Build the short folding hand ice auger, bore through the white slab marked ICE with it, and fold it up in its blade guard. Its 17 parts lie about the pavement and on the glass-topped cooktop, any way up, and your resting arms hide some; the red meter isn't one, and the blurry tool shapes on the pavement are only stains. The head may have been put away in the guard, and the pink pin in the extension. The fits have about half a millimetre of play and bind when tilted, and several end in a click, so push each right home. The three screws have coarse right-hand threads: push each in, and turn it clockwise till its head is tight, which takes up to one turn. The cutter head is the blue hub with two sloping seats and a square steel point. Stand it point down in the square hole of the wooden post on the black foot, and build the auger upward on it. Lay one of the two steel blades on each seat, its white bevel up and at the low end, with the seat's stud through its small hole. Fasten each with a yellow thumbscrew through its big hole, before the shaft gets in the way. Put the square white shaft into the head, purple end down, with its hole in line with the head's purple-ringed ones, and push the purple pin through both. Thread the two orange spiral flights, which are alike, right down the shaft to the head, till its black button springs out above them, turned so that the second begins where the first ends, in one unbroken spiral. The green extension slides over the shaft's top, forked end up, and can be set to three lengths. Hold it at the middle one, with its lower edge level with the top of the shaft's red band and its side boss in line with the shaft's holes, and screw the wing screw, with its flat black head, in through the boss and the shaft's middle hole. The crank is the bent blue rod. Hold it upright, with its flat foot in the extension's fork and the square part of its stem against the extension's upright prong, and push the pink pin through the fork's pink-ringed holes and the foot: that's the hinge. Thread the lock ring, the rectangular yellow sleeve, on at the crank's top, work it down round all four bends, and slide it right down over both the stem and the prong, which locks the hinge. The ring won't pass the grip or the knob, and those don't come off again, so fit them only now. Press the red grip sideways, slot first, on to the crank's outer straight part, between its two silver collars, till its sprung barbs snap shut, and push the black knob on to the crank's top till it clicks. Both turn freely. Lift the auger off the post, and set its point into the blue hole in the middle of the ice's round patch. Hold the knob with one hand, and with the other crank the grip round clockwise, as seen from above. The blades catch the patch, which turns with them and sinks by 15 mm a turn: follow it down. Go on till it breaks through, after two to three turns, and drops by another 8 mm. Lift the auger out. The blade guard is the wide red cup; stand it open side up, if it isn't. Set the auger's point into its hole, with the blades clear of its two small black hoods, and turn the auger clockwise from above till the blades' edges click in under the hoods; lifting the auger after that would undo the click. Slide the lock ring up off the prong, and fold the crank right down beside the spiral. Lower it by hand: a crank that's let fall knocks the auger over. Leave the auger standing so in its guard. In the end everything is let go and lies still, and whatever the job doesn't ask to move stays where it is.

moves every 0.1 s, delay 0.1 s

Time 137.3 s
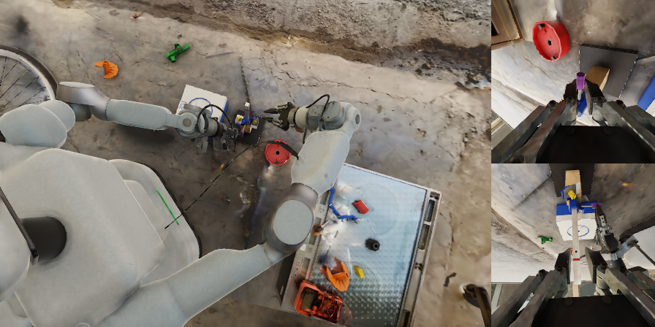C584 R515738321434571526465502406022e520653229 L495776313553585505419550530012e365704322

L502499503
L501500503
L500500502
L500499502
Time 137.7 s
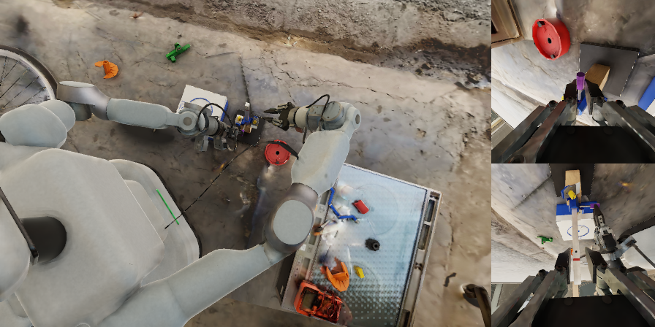C584 R515738321434571526465502406022e520653229 L495776314553584505419550530012e366704322

L500499502
L501498501
L502499501
L502499501
hold
L501500501
